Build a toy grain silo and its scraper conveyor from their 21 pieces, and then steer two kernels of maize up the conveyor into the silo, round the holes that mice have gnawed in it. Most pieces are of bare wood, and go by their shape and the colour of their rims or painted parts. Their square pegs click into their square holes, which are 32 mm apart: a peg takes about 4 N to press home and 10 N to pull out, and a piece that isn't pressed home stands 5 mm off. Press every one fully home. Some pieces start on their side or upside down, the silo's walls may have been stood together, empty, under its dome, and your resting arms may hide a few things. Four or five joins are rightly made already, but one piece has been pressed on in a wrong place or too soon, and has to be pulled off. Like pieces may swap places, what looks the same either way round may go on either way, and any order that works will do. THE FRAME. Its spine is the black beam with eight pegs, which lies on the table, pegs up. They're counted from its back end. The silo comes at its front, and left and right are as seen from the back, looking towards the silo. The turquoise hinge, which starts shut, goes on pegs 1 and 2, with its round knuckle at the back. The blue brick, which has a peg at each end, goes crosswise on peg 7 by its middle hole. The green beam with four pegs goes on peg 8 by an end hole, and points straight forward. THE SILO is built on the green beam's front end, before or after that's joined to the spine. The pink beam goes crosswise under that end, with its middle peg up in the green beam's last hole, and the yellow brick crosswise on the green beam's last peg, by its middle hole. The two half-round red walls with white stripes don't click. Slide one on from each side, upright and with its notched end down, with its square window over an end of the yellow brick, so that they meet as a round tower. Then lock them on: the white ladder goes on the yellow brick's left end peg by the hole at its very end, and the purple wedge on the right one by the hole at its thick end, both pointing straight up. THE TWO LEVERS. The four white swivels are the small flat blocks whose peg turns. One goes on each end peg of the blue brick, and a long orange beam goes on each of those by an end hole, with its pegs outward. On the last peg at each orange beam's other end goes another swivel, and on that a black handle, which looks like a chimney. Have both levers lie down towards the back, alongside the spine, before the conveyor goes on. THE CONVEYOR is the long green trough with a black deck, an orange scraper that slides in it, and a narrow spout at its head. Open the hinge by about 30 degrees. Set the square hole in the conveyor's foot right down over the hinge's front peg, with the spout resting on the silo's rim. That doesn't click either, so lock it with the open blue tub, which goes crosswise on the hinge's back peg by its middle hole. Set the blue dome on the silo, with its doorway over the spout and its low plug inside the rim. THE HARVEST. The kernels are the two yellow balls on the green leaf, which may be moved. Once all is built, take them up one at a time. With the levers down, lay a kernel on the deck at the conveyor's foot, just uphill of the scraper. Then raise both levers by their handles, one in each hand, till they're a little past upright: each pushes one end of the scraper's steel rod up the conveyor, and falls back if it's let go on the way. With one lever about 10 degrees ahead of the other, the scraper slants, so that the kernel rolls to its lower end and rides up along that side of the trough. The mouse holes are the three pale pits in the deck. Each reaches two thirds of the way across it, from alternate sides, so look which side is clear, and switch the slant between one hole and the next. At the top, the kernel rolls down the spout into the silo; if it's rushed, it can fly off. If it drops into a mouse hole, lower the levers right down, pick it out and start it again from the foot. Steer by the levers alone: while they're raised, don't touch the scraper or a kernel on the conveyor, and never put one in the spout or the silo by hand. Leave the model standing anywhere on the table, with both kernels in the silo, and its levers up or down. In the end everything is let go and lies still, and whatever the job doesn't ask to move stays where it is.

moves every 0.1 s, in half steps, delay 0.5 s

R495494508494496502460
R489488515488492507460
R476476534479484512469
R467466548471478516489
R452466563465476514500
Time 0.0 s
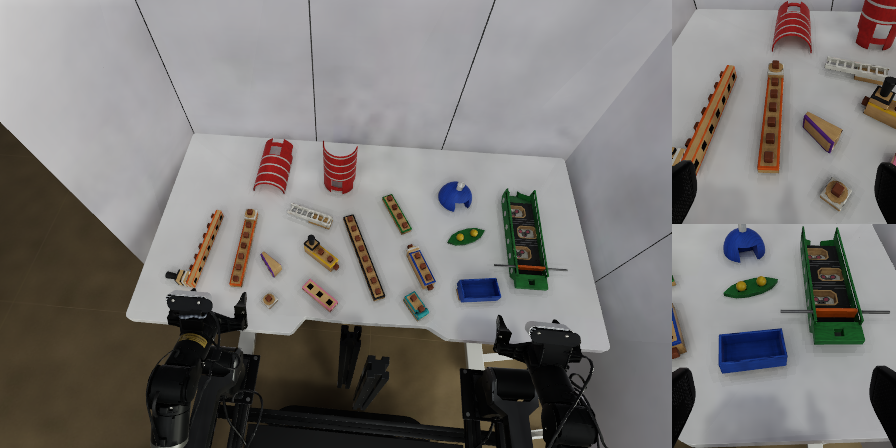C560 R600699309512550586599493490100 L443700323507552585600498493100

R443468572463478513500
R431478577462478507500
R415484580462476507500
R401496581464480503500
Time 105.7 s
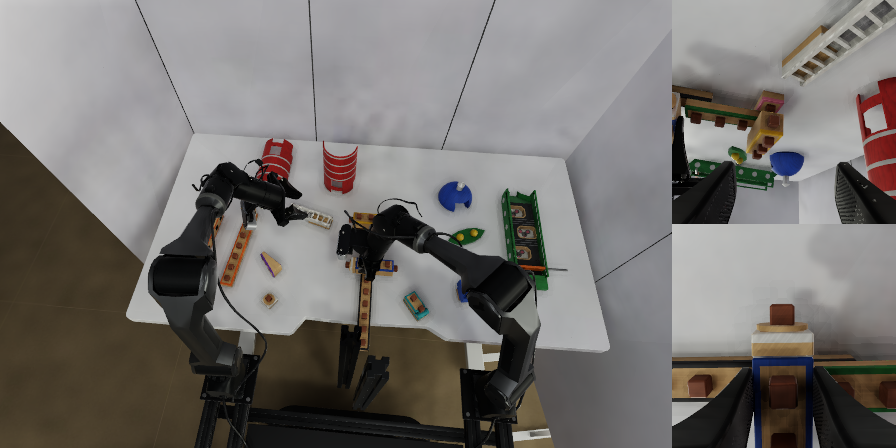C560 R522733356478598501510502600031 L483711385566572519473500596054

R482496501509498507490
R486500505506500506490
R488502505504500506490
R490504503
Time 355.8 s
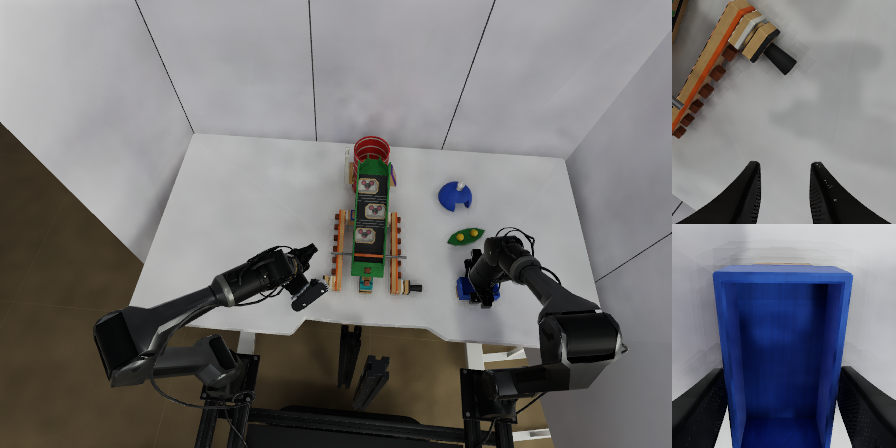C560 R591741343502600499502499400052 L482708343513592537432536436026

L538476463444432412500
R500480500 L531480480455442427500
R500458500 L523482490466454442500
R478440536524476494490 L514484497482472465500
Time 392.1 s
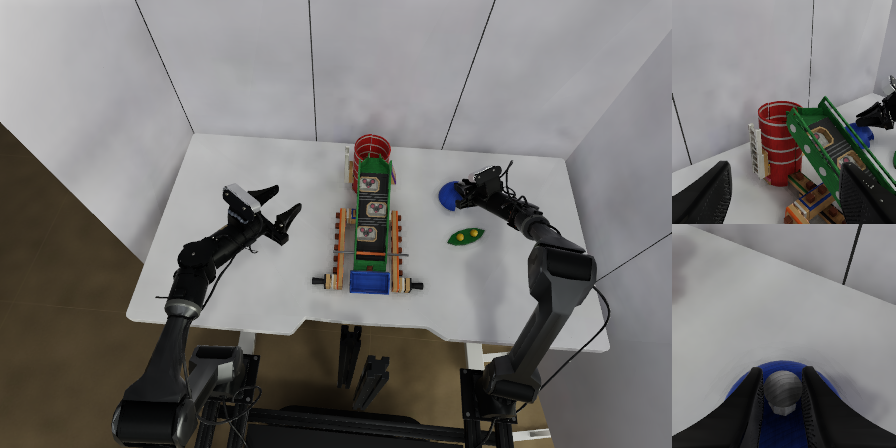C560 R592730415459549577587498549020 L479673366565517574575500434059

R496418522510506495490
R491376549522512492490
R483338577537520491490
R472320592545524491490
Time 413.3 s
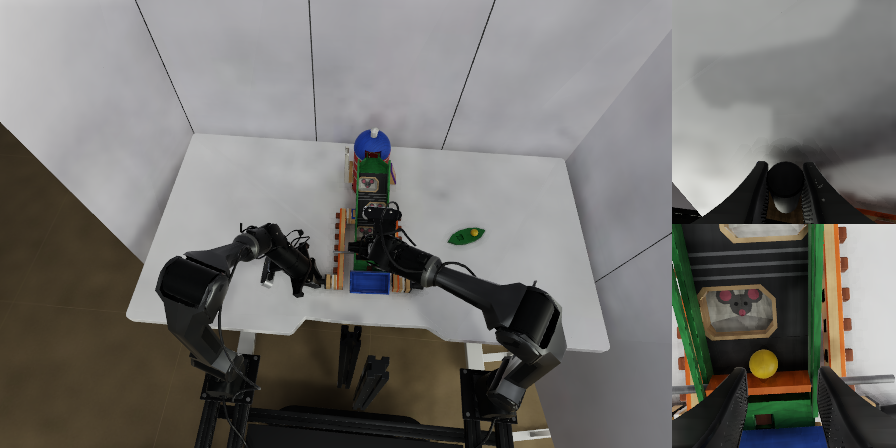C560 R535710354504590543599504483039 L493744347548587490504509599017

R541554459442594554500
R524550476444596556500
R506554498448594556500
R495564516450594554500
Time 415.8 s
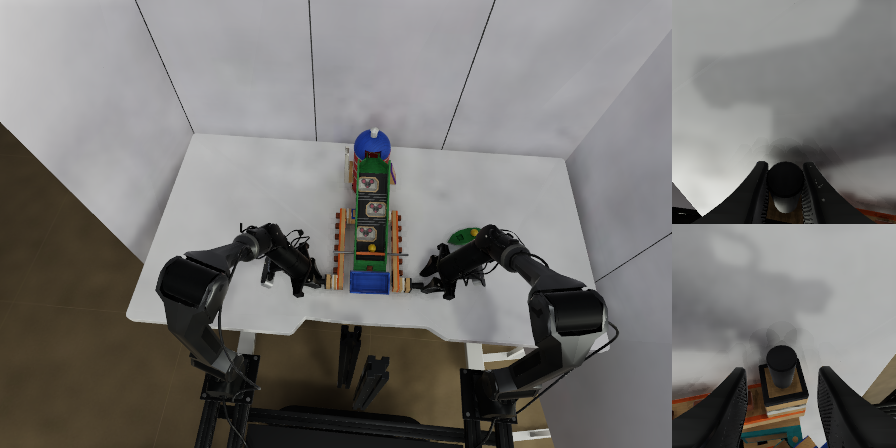C560 R559741346450586492496488401039 L493744347548587490504510599017

R496500500502498498475
R498500500500498498483
R498500500500498500483
R498500500502498500483
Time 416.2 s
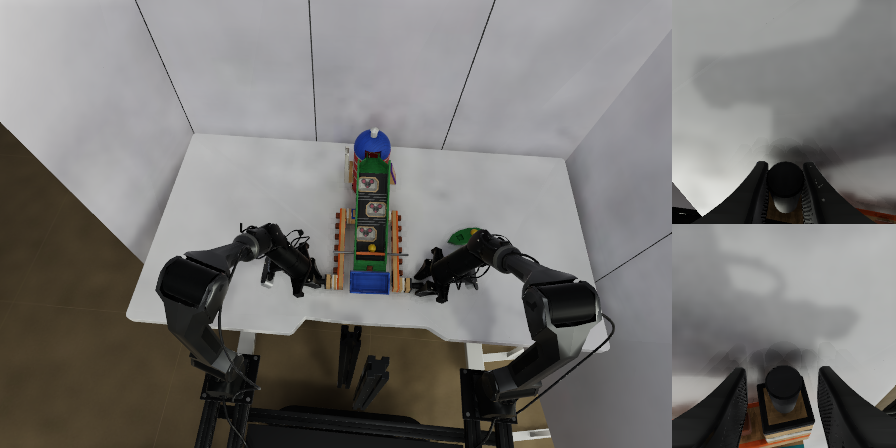C560 R558743346450586492496489401025 L493744347548587490504510599017

R498494500 L500490498502500500490
R498486498504498500490 L502480498506500500490
R498470500510498499490 L502460500512500499490
R500456500514498499490 L500442502518500499490
R500442502518500499490 L500426506524502500490
R502436504518500501490 L499418510526502500490
R500434506518500501490 L501416516526502500490
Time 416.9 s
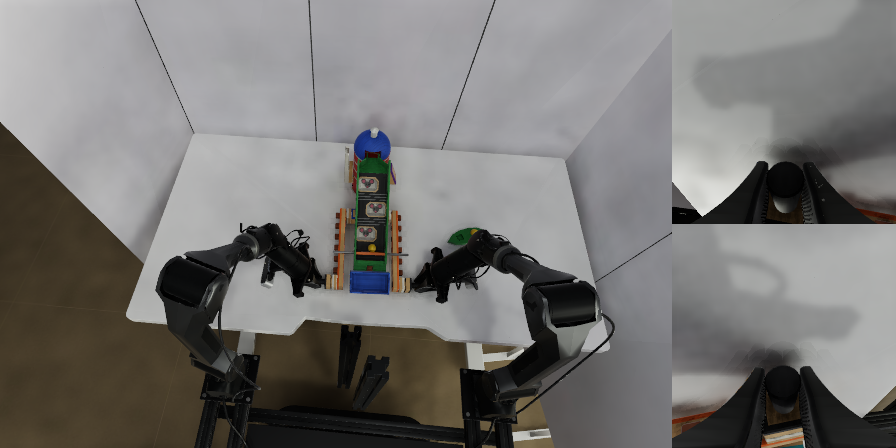C560 R558743346450586492497489401018 L493744347549587490503510599017

R501434508518500501490 L501416520526502498490
R501442510516498501490 L501430520522502498490
R501450510512498501490 L499442518518502501490
R501464508508500501490 L499460512514502501490
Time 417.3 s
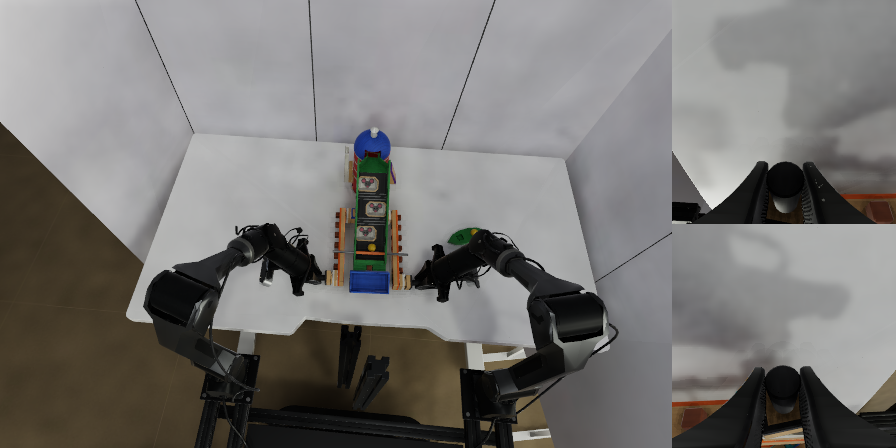C560 R557735346451587500497499400018 L493733348549587500502498600017

R500472506506500502490 L499470508510502501490
R500478504 L498478506508502499490
R500480504 L500480506508504499490
R500480504 L500482506508504499490
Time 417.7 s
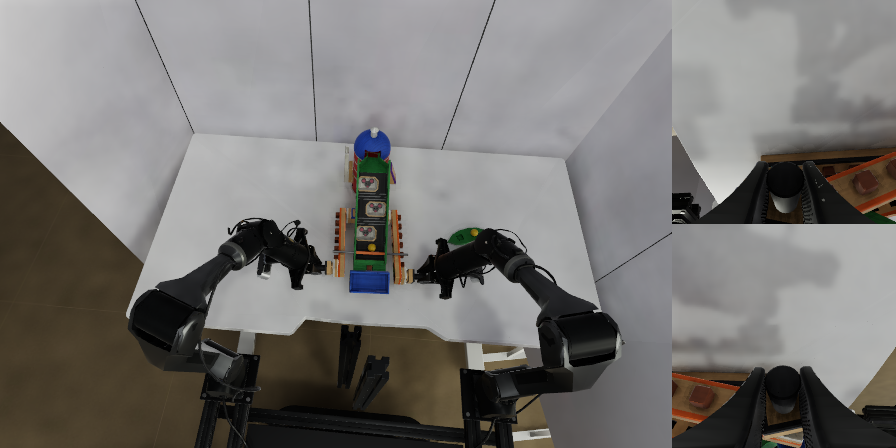C560 R557729347451587506497505400018 L493725350549587507503490599017

R500480504506500500490 L500480506508504501490
R500474506506500500490 L499472510510504501490
R501470508508498501490 L499466512512502499490
R503466512510498501490 L499456518516502499490
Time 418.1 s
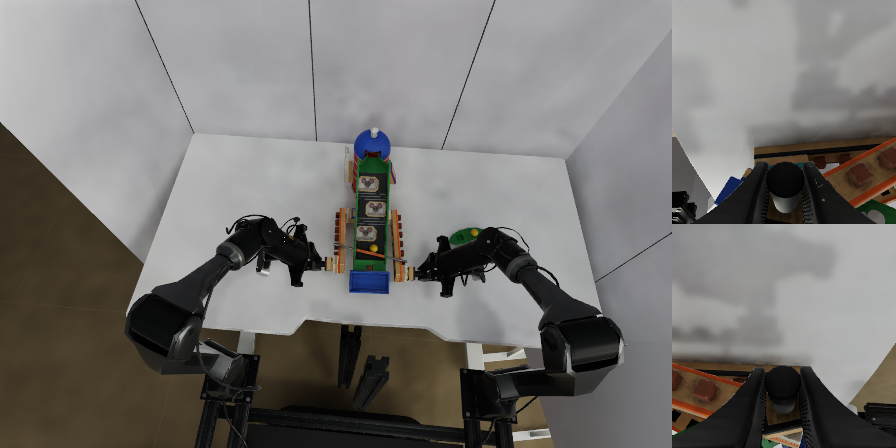C560 R557727347451587507497507400018 L493723350549587509502488599017

R503460514512498501490 L500448524520502499490
R503452518514500501490 L500440532522502500490
R503448520516500501490 L501436536524502500490
R504446524516500501490 L501440538524502500490
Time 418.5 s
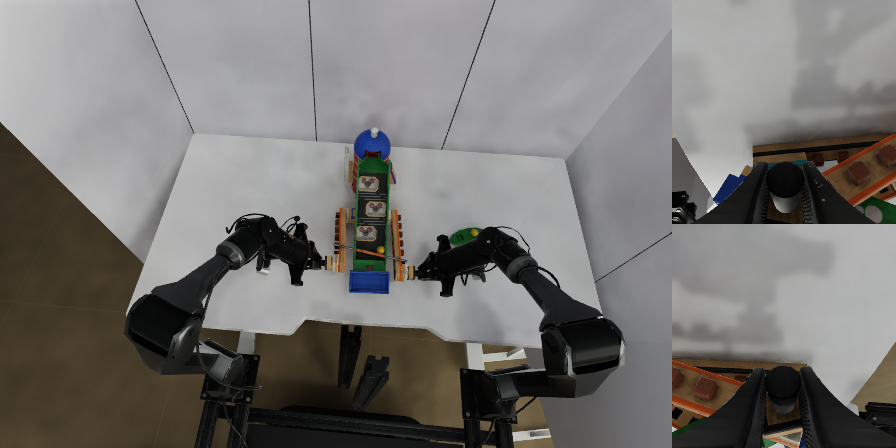C560 R557726347452587508497508400018 L493722351549586510503487599017

R504444526518500501490 L501442538524502500490
R504446528518502501490 L498454532520502501490
R504448528518502501490 L498462526518502501490
R504448528516502501490 L497478512512502501490
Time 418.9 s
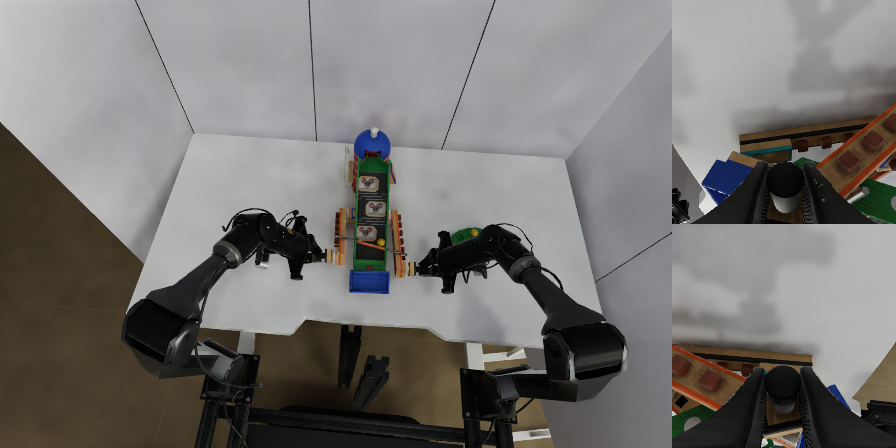C560 R557721349452587512498513401018 L494715354549585516503480598017

R504448530516502501490 L496490504506502500490
R504448534518502501490 L498502494502502500490
R505450536518502501490 L497512486498502500490
R504456532516502501490 L499516482496502500490
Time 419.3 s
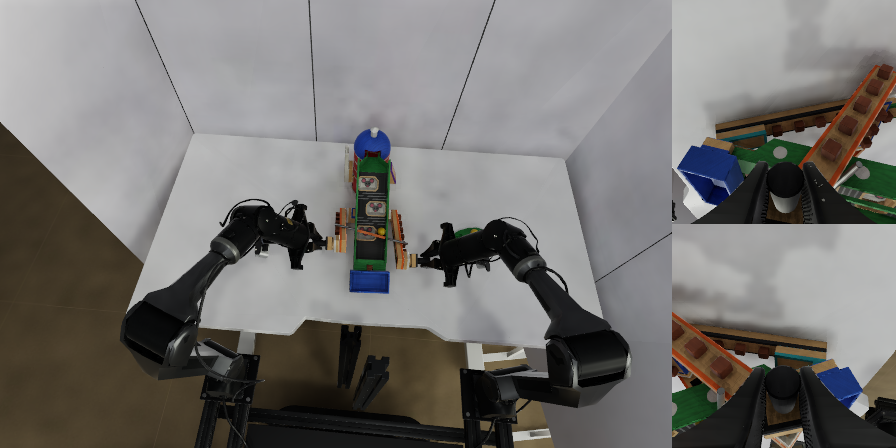C560 R557715352452586518499520402018 L494710359550584523503472596017

R506462530514504501490 L499512486
R506472522510504501490 L499504492
R505480516508504501490
R505484512506504502490 L500492502
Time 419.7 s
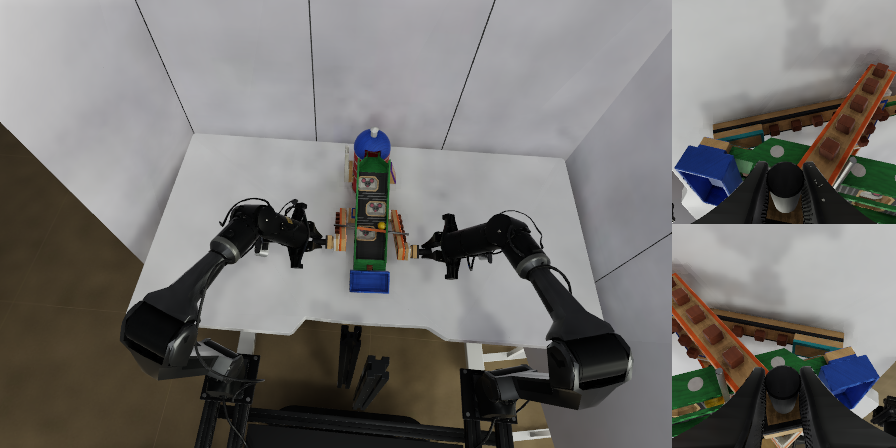C560 R557710356452584523499526403018 L494711358549584522503474596017

R505484512506504502490 L500490502
R505484512506504502490 L500490502
R505484512506504502490 L500490502
R505486510506502502490 L500494500
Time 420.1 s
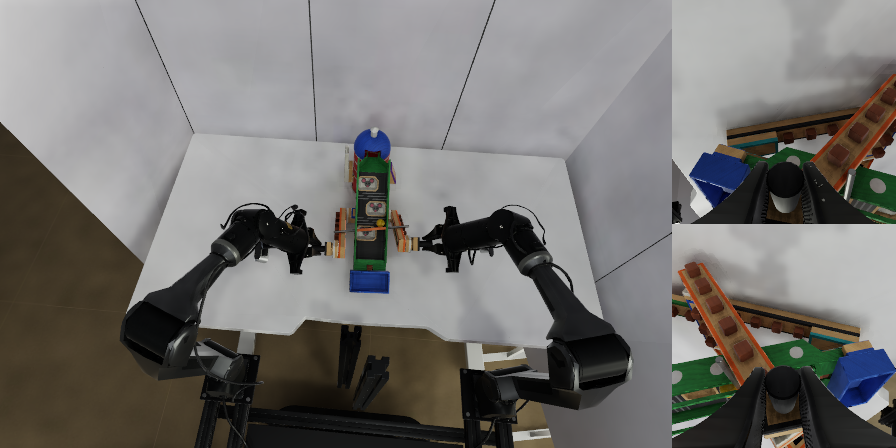C560 R557707358452584526499529404018 L493714356549585519503477597017

R505490508 L500496498
R502492504
R500494502
hold
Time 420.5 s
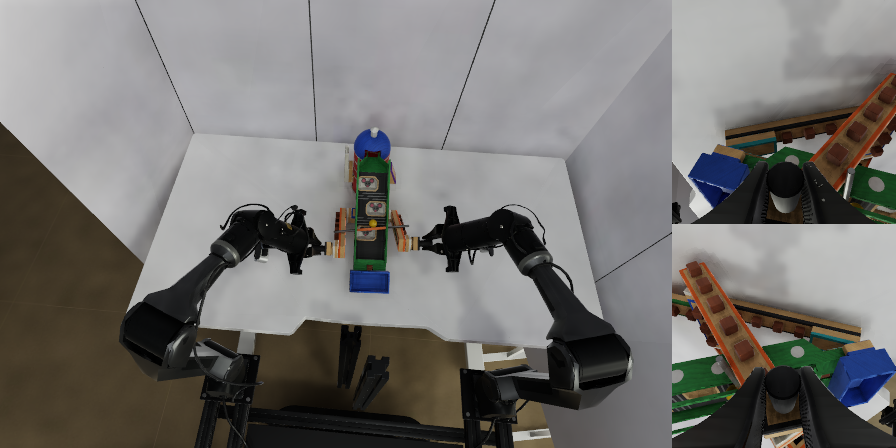C560 R557707358452583527499530405018 L493713356550584521503475597017

hold
hold
hold
hold
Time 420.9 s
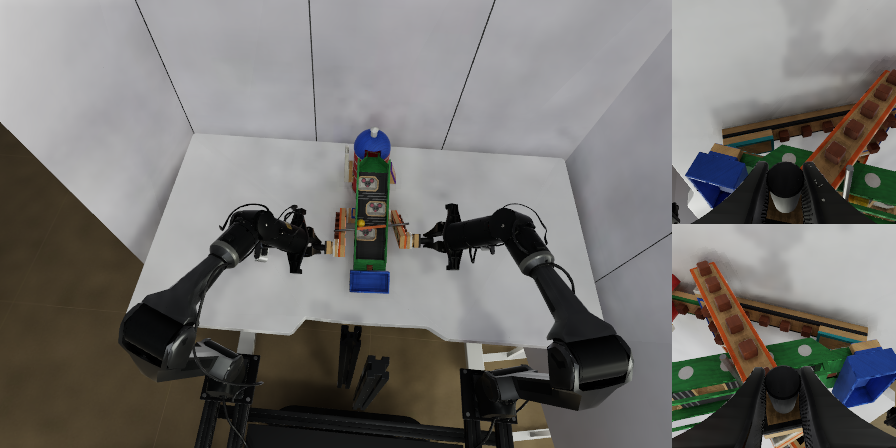C560 R558705359452583529498532405018 L493713356550584521503474596017

hold
R498494506502500500490 L500496504
R499488516504500500490 L501490510502500500490
R500476532510500499490 L502476522508500499490
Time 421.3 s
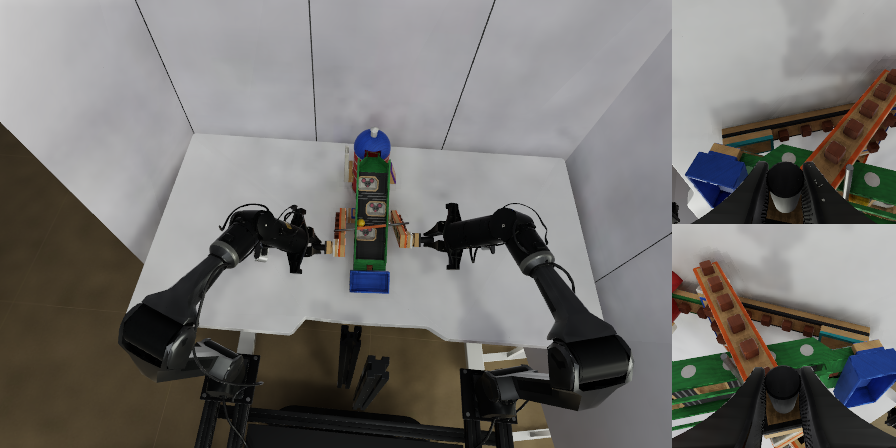C560 R558705359452583529498532405018 L493712356550584521503474596017

R501468542514500499490 L500466532512498499490
R502466552518500497490 L499458542516498501490
R502464560520500497490 L499454548518498501490
R504470562520500497490 L500454552520498501490
R504474562520500497490 L500458556520498499490
R504482552516500497490 L502464558518500499490
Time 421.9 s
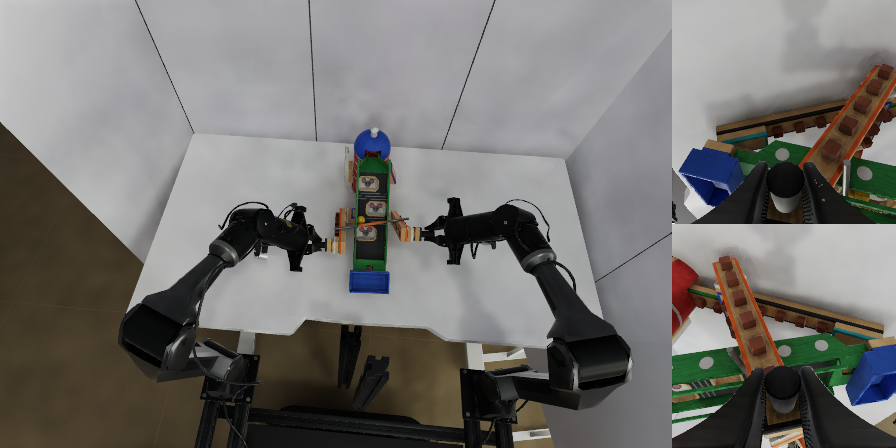C560 R558700365452580535497539408018 L494709359550583525503469595017

R503490542512500499490 L502466560520500499490
R501500520504500500490 L502468562520498499490
R500508502498502500490 L502470560520498499490
R499516484492502501490 L502472560518498499490
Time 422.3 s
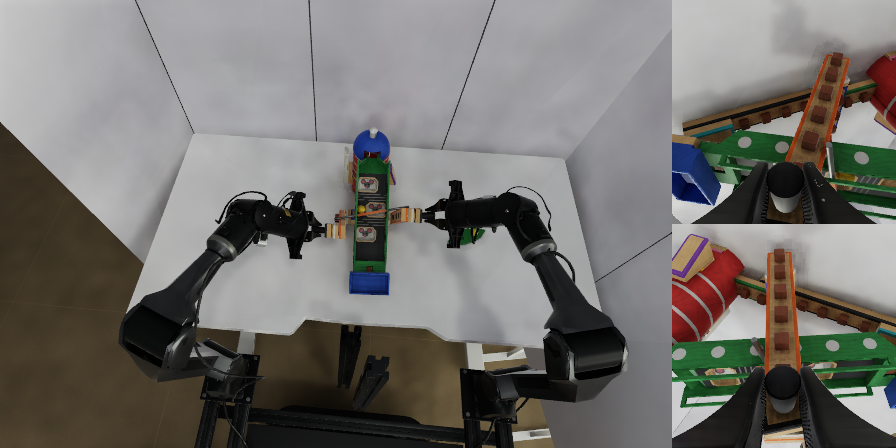C560 R558694373452576544499549413018 L494702366550580533503460592017

R500522472488502501490 L502476560518498499490
R502524468486502501490 L502480554516498499490
R502524468486502499490 L501484546514496499490
R500522476488500499490 L500490534510496499490
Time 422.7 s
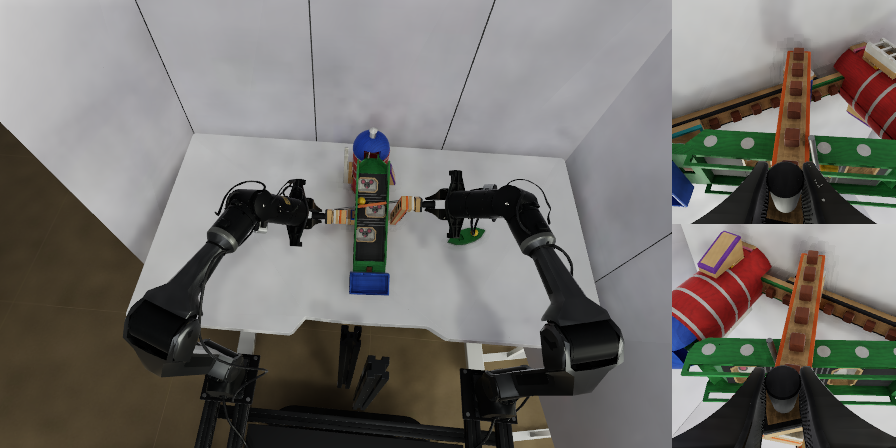C560 R558693376452575546499552415018 L494697373551577539504453588017

R501518482490500499490 L500494526508496497490
R501516486492500499490 L500494524506496498490
R501516488492500499490 L500496522506496498490
R501516488492500499490 L500496522506496498490
